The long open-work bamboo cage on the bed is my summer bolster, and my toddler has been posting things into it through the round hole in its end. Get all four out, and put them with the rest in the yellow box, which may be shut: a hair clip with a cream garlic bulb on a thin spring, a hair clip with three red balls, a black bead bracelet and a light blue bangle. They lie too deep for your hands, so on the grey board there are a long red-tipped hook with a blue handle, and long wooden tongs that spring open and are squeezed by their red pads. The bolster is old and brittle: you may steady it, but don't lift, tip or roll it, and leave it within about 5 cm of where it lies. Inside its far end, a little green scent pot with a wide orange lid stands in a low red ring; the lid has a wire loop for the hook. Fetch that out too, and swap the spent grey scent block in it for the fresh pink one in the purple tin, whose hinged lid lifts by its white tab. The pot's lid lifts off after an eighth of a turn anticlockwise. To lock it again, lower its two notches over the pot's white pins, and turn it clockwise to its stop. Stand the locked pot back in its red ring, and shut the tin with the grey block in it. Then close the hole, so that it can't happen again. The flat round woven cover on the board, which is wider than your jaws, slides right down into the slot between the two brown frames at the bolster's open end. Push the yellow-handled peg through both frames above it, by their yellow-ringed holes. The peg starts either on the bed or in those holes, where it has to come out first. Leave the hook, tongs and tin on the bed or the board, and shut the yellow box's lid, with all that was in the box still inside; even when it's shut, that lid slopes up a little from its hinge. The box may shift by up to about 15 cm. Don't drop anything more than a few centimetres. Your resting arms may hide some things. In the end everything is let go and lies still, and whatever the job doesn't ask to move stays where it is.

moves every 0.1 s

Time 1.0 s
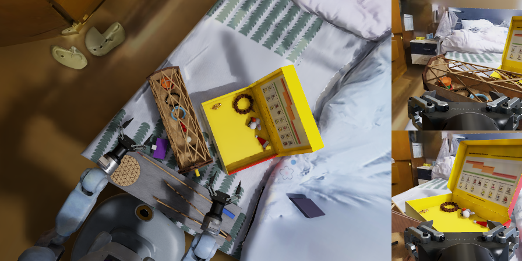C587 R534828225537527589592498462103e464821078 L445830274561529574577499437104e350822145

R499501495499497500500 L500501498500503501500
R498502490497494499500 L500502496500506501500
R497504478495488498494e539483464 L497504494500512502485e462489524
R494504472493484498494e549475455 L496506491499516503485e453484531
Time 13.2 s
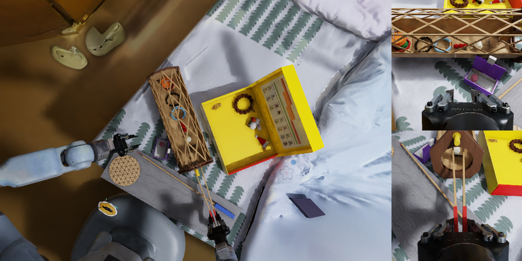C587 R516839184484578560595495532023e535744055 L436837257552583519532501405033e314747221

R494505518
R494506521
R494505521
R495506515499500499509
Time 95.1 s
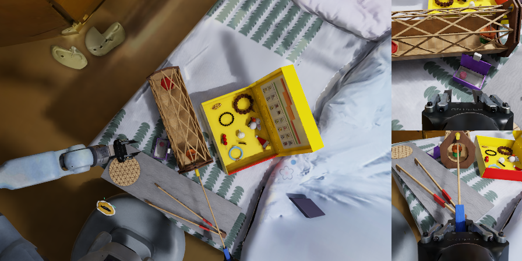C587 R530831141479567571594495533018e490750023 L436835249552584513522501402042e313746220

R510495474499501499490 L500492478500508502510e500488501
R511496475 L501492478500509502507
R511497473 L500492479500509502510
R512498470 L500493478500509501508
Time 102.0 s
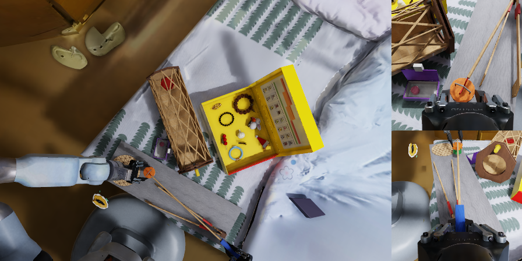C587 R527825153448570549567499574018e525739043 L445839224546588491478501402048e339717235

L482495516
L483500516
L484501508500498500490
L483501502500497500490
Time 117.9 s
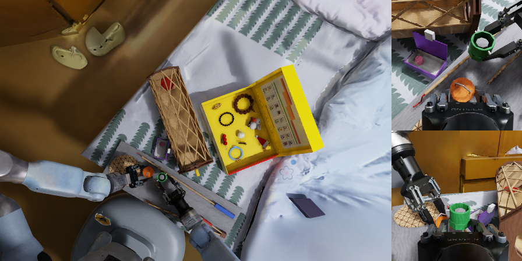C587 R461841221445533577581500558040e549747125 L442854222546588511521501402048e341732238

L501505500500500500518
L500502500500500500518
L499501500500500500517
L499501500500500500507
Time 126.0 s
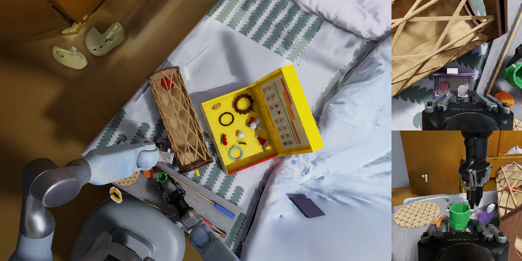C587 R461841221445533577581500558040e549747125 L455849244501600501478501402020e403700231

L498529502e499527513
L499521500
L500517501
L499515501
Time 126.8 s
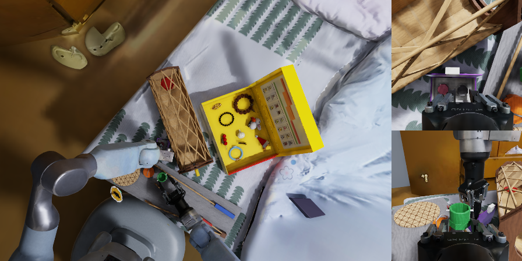C587 R461841221445533577581500558040e549747125 L454859245501600500478501403027e403710235

Le496503503
hold
hold
hold
L501492500
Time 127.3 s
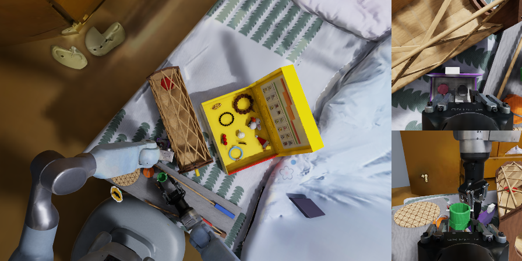C587 R461841221445533577581500558040e549747125 L454859245501600500478501402028e403710235

L503483500
L505482507
L504487512
L502491515
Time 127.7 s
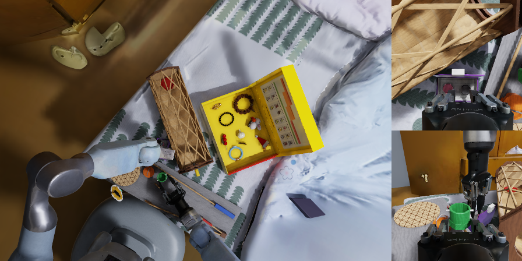C587 R461841221445533577581500558040e549747125 L455854247501600500478500403028e402707234

L501492514
L501495509
L500497508
L500498507
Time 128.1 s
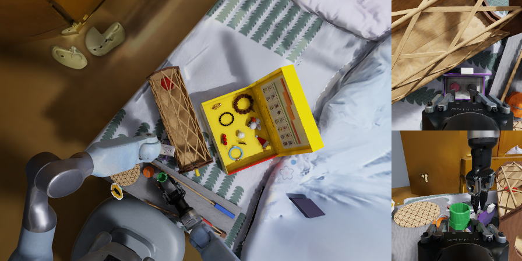C587 R461841221445533577581500558040e549747125 L456852251501600500478500402028e402707234

L500498509
L501499508
L501499508
L500500505
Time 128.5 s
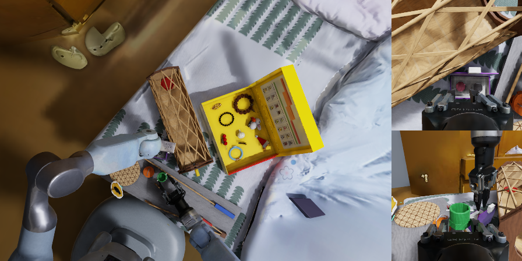C587 R461841221445533577581500558040e549747125 L456852254501600501478501402028e402707234

L500500503
hold
hold
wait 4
L500504499
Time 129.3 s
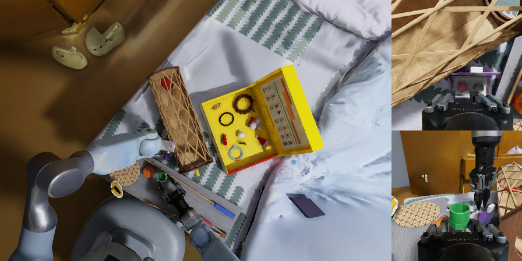C587 R461841221445533577581500558040e549747125 L456852254501600500478501402028e402707234

L501508499
L501513500500501499500
L502515501
L499515501
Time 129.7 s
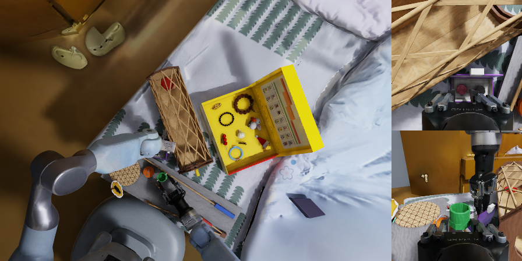C587 R461841221445533577581500558040e549747125 L457856254502600500477500403028e403710235

L499512501e496512505
L499509501e495509505
L500507500
L501503500500500499472
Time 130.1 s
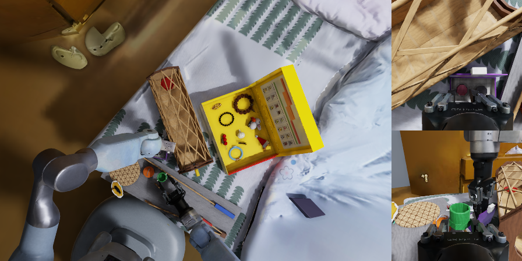C587 R461841221445533577581500558040e549747125 L456860254502600500477500403024e402714236

L501501501500500499472
L501500501500500499480
L501500500500500500481
L500499500500500500481
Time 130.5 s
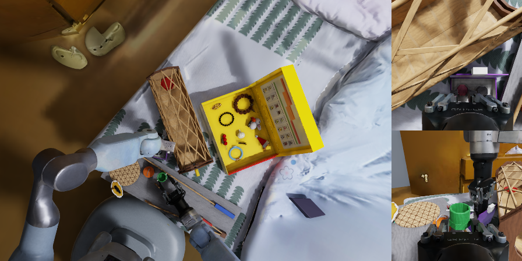C587 R461841221445533577581500558040e549747125 L456860254502600500477501403020e402714237

L501493500
L502488499
L503479500
L504473499
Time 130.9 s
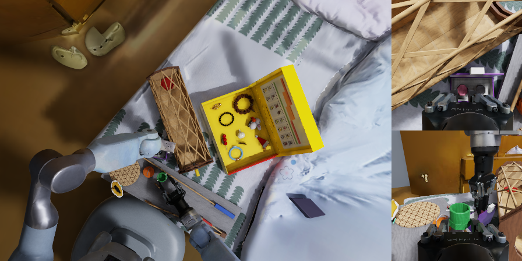C587 R461841221445533577581500558040e549747125 L457855254502600500476500403020e401711236

L504475500
L504480500
L502490499
L502495499
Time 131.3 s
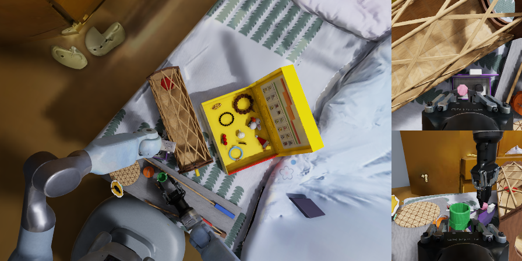C587 R461841221445533577581500558040e549747125 L458849254502600500476501403020e400706234

L500499499
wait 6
L500491498
L499483496
L499467492
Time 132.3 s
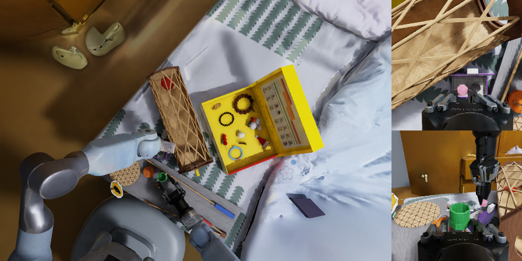C587 R461841221445533577581500558040e549747125 L457845253502600500477500403020e398703233

L498455488
L501456479500499498490
L501463472500499497490
L501479464499499497490e494474484
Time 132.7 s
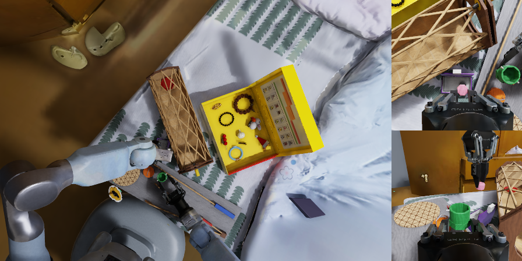C587 R461841221445533577581500558040e549747125 L457830245504600500479501402020e392692229

L503489463499499496490e500479485
L500496466500500497490
L499498469500499498490
L502498472499499497490
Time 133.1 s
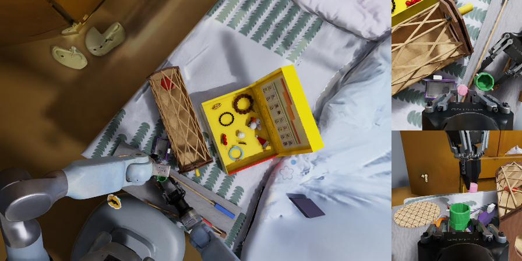C587 R461841221445533577581500558040e549747125 L458827231510600499481501402020e391685225

L502499476
L501499481499500498490e503493494
L502499485e504493493
L500500491
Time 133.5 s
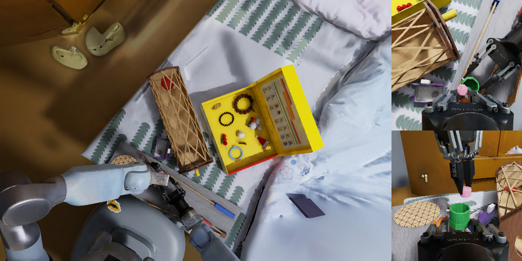C587 R461841221445533577581500558040e549747125 L459827223512599497482500402020e392684223

L500500492500499499490
L501500492
L501500492
L502499493
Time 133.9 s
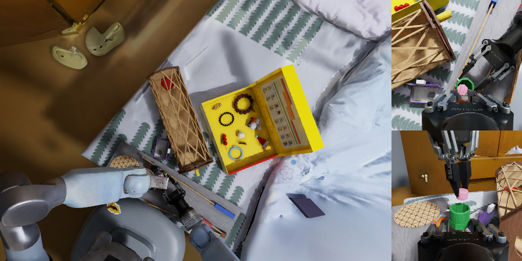C587 R461841221445533577581500558040e549747125 L459827220513599497483500402020e392683223

L502499492500500499490
L501500495
L500500497
hold
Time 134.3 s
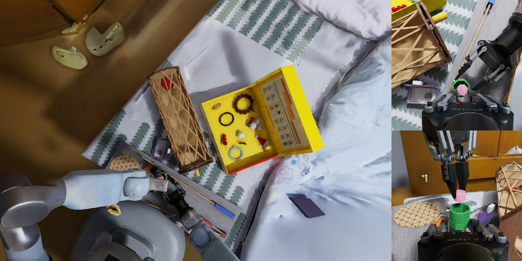C587 R461841221445533577581500558040e549747125 L459827218514599497483500402020e392683223

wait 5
L501504501
L501508501500500499490
L500513501
L498516501
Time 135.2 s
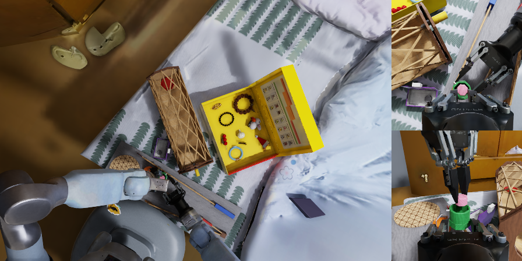C587 R461841221445533577581500558040e549747125 L460829219515599497483500401020e392684224

L498517501
L499516501
L499513501e500513510
L499510501e498512509
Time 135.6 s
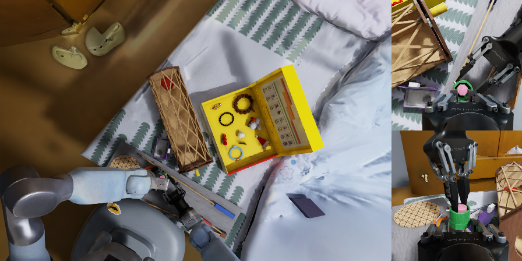C587 R461841221445533577581500558040e549747125 L460835219515599497483500401020e394689226

L500506499500500500514
L500503500501501500506
hold
hold
